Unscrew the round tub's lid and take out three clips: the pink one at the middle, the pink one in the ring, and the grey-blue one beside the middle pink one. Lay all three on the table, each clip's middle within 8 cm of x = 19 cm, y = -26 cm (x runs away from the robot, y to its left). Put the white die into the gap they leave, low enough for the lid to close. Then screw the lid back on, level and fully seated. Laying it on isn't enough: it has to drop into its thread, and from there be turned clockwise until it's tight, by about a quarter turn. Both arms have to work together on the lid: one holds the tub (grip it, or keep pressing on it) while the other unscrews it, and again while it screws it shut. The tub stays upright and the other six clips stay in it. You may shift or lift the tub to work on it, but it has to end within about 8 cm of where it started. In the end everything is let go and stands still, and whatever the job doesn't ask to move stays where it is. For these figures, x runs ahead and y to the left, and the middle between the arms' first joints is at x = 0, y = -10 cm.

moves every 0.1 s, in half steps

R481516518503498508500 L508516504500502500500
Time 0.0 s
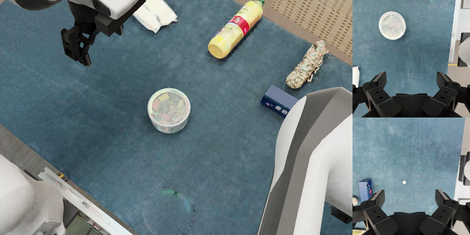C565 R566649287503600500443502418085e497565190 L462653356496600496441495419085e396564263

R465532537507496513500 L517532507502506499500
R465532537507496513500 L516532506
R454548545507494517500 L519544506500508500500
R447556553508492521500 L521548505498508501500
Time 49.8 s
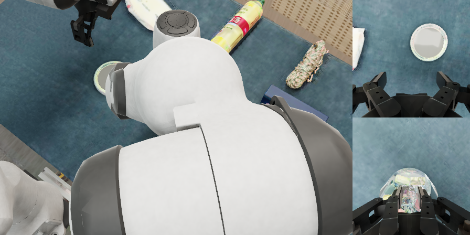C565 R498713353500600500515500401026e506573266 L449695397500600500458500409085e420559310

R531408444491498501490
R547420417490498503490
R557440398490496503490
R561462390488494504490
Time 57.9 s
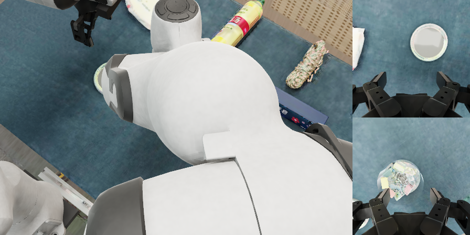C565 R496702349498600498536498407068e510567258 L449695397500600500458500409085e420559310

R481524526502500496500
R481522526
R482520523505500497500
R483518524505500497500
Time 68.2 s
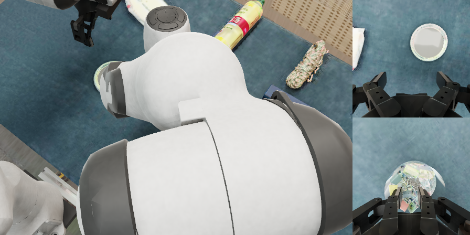C565 R494714355500600500526500404027e506574268 L449695397500600500458500409085e420559310

hold
hold
hold
R500500503
R500502503
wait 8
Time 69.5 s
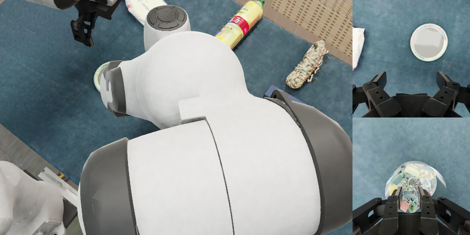C565 R494714355500600499526499404027e506575269 L449695397500600500458500409085e420559310

hold
hold
R500500500502500499473
R500500500502500499473
R500500500502500499473
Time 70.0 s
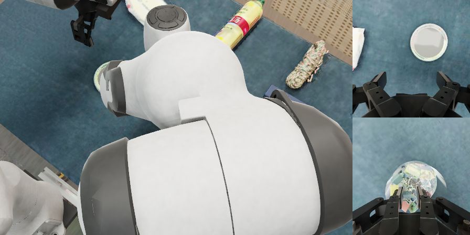C565 R493714355500600499526500404023e506575269 L449695397500600500458500409085e420559310

R500500500500500500477
R500500500500500500477
R500500500500500500477
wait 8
R500494500
R500486500
R500462500
R500438497
R513426474498494501490
R526418447497490502490
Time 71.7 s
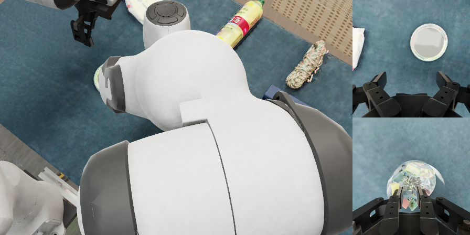C565 R493711355500600498528499404023e507573267 L449695397500600500458500409085e420559310

R536422430494486502490
R545442409492484503490
R549460396491482504490
R550476388492480506490
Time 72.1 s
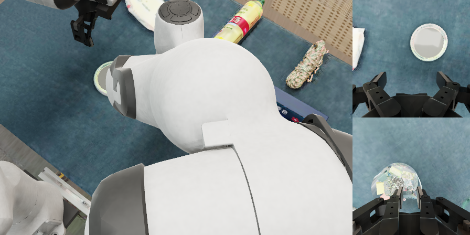C565 R499706346499600494536495407023e510568260 L449695397500600500458500409085e420559310

R537480407493486505490
R535482408493486505490
R535482408493484505490
R538482399493482507490
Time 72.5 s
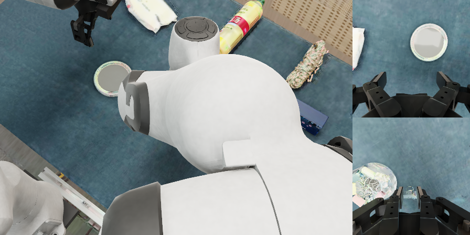C565 R505707334498599489543491410023e513565255 L449695397500600500458500409085e420559310

R531480416495488506490
R533478412495486506490
R535478408493486507490
R538480399492482506490
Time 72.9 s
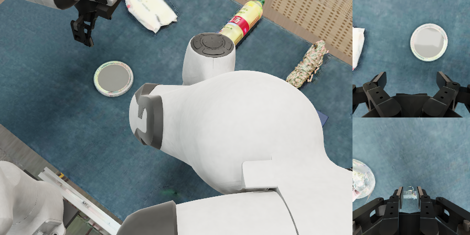C565 R510708324497599484551488415023e515563251 L449695397500600500458500409085e420559310

R532480414495486506490
R533480412495486506490
R537480407493484505490
R543482398492484506490
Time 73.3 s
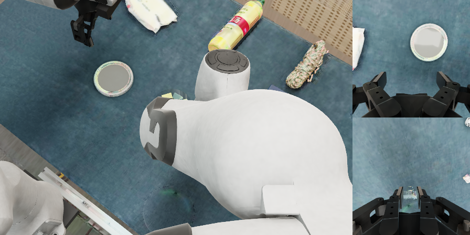C565 R515709313495598479558486420023e517561246 L449695397500600500458500409085e420559310

R536482416495488503490
R539484413495486503490
R541484409495482503490
R547486400492480503490
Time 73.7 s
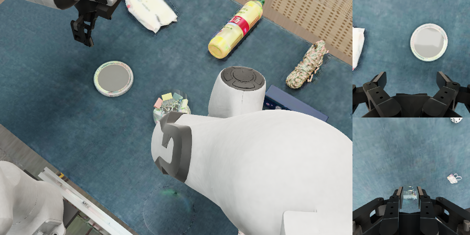C565 R520710303494597475563484424023e518560242 L449695397500600500458500409085e420559310

R540486418494484502490
R537498422494484502490
R533508430497484502490
R530516432496484501490
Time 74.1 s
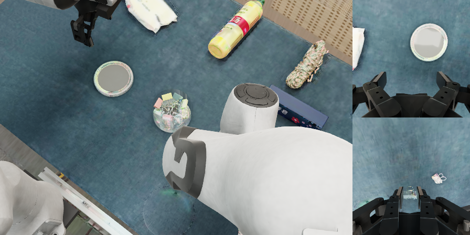C565 R524712293494595470569482430023e520559239 L449695397500600500458500409085e420559310

R528516443498486501490
R523520459500490500490
R517524473502494499490
R515526480502496496490
